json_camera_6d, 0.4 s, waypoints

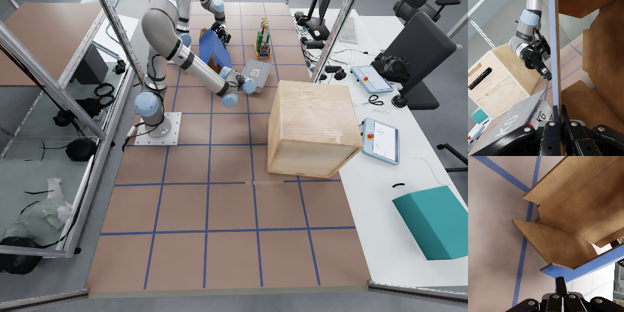R -11 -502 1306, -30 -44 85, -16 -85 -50, 0. L -69 -783 1428, 12 89 -44, -80 35 48, 4. Camera 993, 2 -49 -87
{"right": {"position": [-0.011, -0.502, 1.306], "rotation": [-0.940, 0.287, -0.184, -0.161, -0.851, -0.500], "gripper": 0.000}, "left": {"position": [-0.069, -0.783, 1.428], "rotation": [-0.583, -0.298, -0.755, -0.804, 0.347, 0.484], "gripper": 0.004}}

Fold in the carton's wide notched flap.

{"right": {"position": [-0.033, -0.500, 1.322], "rotation": [-0.941, 0.285, -0.185, -0.159, -0.851, -0.501], "gripper": 0.000}, "left": {"position": [-0.069, -0.783, 1.428], "rotation": [-0.584, -0.298, -0.755, -0.803, 0.346, 0.484], "gripper": 0.000}}
